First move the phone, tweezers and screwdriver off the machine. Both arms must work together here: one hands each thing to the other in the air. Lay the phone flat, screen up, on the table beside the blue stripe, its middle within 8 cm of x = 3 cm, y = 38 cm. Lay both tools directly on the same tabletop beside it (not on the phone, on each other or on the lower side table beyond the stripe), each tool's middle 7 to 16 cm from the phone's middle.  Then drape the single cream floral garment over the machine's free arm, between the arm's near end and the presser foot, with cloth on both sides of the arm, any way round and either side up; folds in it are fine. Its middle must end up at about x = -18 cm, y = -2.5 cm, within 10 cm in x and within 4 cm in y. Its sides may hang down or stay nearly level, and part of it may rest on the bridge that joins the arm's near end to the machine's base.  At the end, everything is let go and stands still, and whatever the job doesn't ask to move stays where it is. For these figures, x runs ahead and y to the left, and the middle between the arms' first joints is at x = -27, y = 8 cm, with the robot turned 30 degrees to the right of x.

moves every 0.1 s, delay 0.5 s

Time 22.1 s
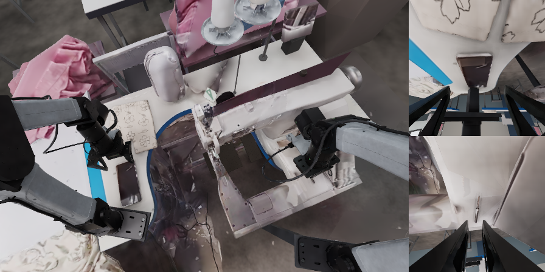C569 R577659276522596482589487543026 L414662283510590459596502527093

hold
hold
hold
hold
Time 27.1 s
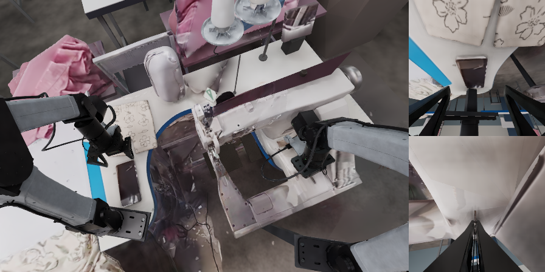C569 R578666276524595480589486543006 L415660286510592463596501528093

R457466482496451499494
R456472479494447497494 L502498497498497500500
R457475478494446496494 L504497494496495499500
R454476478495446497494 L515488490494493500500
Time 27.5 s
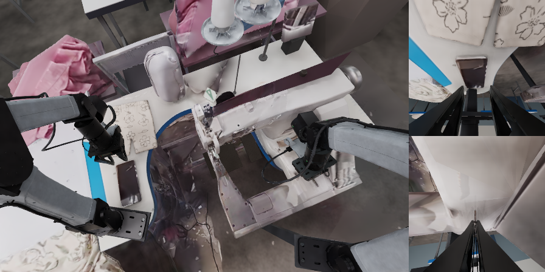C569 R575661273527594480584487552006 L415660286510592463596501528035

R451476478496446497494 L526480486492492499500
R446478477496445497494 L543468486493493500500
R440479476497444498494 L553459488494494500500
R435480475497443498494 L563455490497495500500
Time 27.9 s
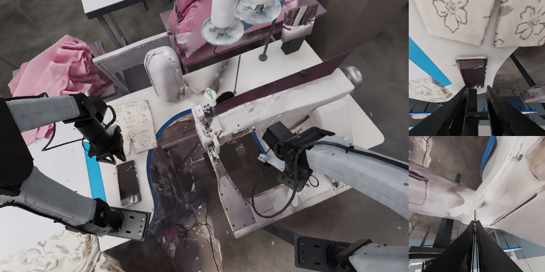C569 R559654268535594494546488588006 L415660286510592463596501529034

R433483472496442497494 L567454493499494500500
R433486471496442495494 L568461483500492500500
R433488469496441495494 L568467472499491500500
R432488468496440495494 L563475455497491501500
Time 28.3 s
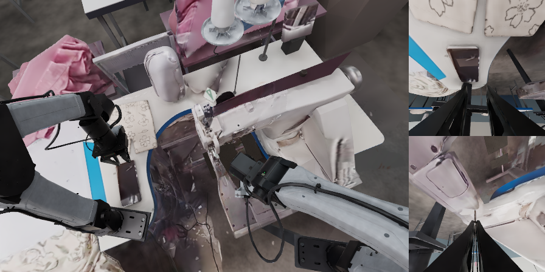C569 R542651259535593511489492599006 L426653283510591460595503530034

R430487467496440496494 L559480445497490501500
R427488469496440497494 L555486439496492501500
R425488470496439498494 L553489438497493501500
R434489479497447499494 L552493444498497499500
